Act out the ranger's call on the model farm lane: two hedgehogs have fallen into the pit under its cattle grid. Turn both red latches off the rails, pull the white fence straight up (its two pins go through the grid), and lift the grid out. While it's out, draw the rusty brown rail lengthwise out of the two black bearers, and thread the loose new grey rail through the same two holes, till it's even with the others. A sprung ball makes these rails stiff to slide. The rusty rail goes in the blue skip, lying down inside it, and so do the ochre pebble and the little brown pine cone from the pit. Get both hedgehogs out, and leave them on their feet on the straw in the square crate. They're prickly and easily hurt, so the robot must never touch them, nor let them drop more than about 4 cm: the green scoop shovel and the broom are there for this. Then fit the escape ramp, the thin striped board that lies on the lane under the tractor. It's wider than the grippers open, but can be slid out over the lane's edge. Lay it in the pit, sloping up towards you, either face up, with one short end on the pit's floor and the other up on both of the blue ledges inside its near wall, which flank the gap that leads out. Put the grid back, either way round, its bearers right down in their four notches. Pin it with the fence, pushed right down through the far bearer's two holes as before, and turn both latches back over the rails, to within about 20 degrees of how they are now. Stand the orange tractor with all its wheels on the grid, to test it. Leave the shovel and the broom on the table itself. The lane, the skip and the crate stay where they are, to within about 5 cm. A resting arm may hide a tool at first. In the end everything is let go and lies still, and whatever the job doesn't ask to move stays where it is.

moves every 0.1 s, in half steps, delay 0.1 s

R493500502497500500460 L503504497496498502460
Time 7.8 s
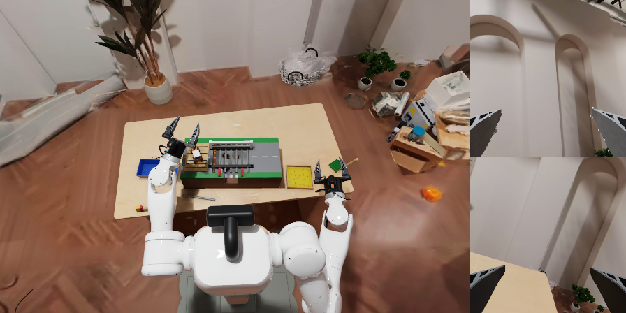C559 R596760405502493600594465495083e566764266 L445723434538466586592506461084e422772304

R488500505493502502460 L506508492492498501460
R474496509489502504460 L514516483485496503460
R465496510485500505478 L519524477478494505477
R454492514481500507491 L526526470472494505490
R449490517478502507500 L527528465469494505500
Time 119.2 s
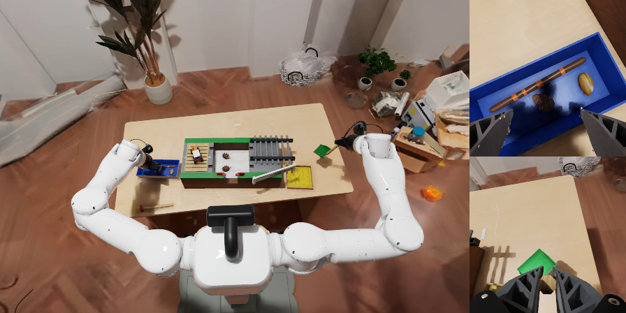C559 R610756425486577562599516503012e613705307 L392798420515594530589500455062e380704329

R441446526503486500490 L516480500500494500500
R441454520503486500490 L520476501501494498500
R435460515503486500490 L521470500503490500500
R440466512501486498490 L523470501503490500500e497482492
R434474507501486498490 L528468501501490498500e498480496
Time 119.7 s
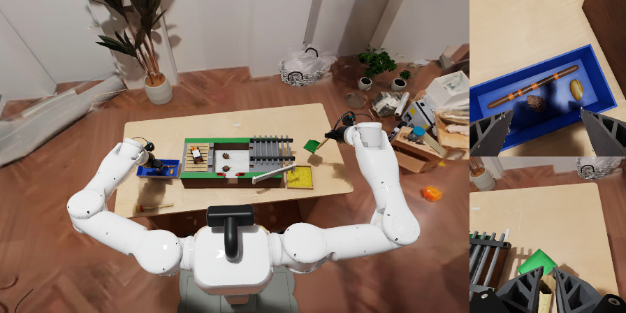C559 R595747428479577560598516515012e612705312 L396792420513594532593500463062e378703327

R431484501501486498490 L527464499500490500500
R430490496500486500490 L530462499501490498500
R431492494500486500490 L528462501503488500500
R429496494501486498490 L530462499503488500500
R427498493501486498490 L533460499501488498500
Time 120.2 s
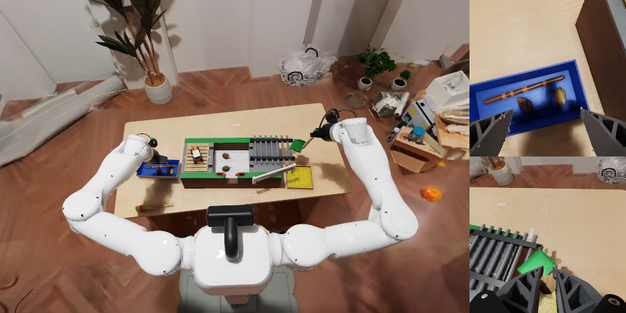C559 R578744428472577557595515527012e612704315 L402784419509594534596501473062e378700325

R456496496500492500490 L520476501501494498500e503480503
R456496496500492500490 L520476501503494500500e505476504
R441496495500490500490 L524468497500488503500
R423494492500486500490 L534460500502490501500
R457494498503492500490 L523476504
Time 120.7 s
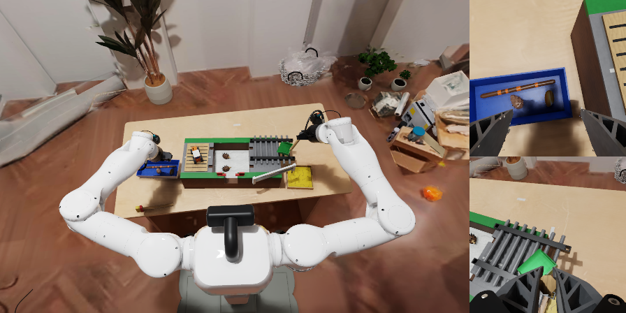C559 R562745426467578553592515535012e611704319 L408776418505594535599501484062e378696325

R457494498503490500490 L521476503501494498500
R443496496501488498490 L527470499501488498500
R423496492500486500490 L536464501503488500500e509470511
R454494495500492500490 L524478502e509472511
R457494498501492498490 L520480501500494503500
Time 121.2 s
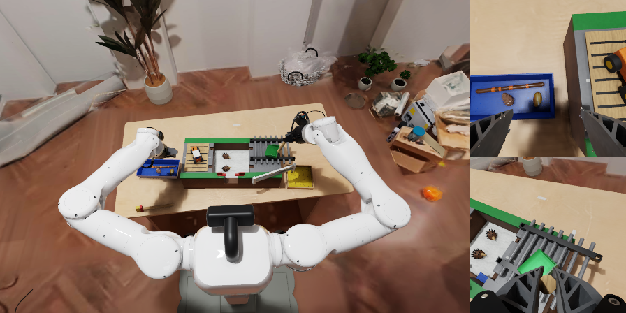C559 R548745424462578550588515544012e609704324 L414769418503593536600500492062e379692326

R442494498503490500490 L527476499500488500500
R423494492502484501490 L537470500503490500500
R457494495500490500490e493482518 L521482500
R457494495500492500490e490478518 L525486498500494500500
R443496496501490498490 L534486497500488500500
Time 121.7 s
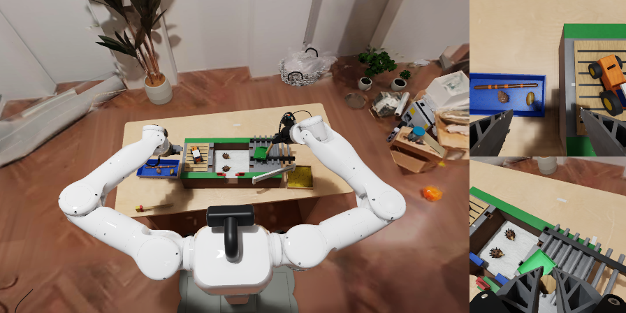C559 R535744422458578546584515552012e606703329 L420764418500593536600500501062e381688328

R426498492501486498490 L544484498502488501500
R456496496501492498490 L527490499
R456498496500492500490 L530492499500494500500
R441502495500488500490 L539492497500488500500
R434504494500486500490e477480533 L548492496502490501500
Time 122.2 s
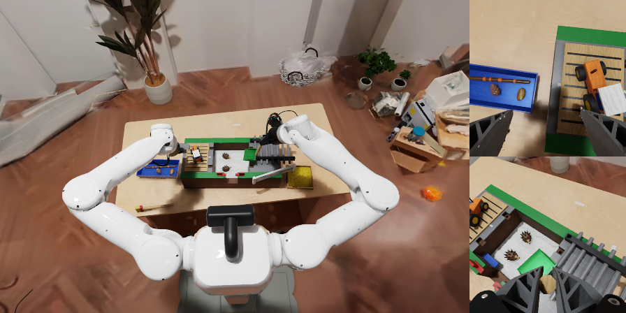C559 R521744421454578542579514560012e603701336 L427762417496593536599500511062e384685332

R443522496500486500490e478482529 L556494496502488501500
R449536498501486498490 L565496495500484500500
R469552497500490497490 L561498494500486500500
R487552500498494499490 L544502495500490500500e519510527
R497546500500496500490 L534502497500494500500e513516522
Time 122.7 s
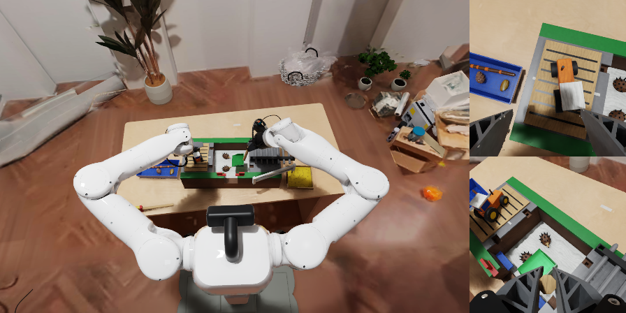C559 R508753419450579537571513569012e598699343 L440760416491593536597500525062e391682339

R499526502 L524504497
R499522502e497488503 L518502497500496500500
R500520503e497486503 L518502497
R503520503 L520502498500498500500
R502514504 L515502497
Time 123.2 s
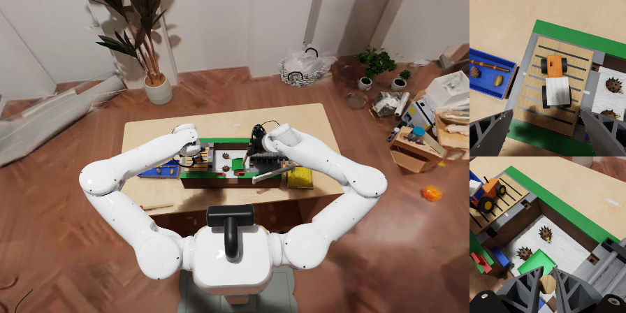C559 R507761419450579536570514570012e597700343 L445760415489593536596500529062e393684343

R500514503 L513502498500496500500e503514508
R500510503 L510502498e502516507
R500510503 L513502498
R502512504 L514500499498496499500
R503514503e497490503 L517500499
